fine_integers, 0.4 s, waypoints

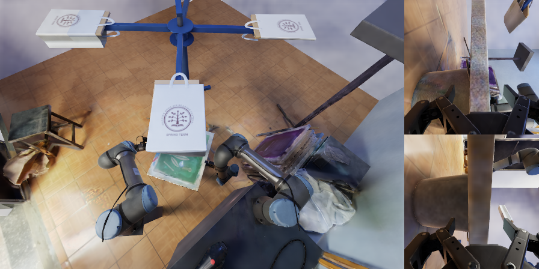R 403 -75 229, 36 93 -2, 1 2 100, 88. L 618 345 227, 18 -98 -3, 1 -3 100, 87. Camera 70 2 1654, 40 -4 -91, -5 -100 2
40325,-7474,22936,3759,20476,20017,8759,61830,34524,22727,15974,1497,1375,8740

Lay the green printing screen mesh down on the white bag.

41023,-5884,23072,3281,20753,20221,8760,62068,32962,22753,15979,1320,1192,8760
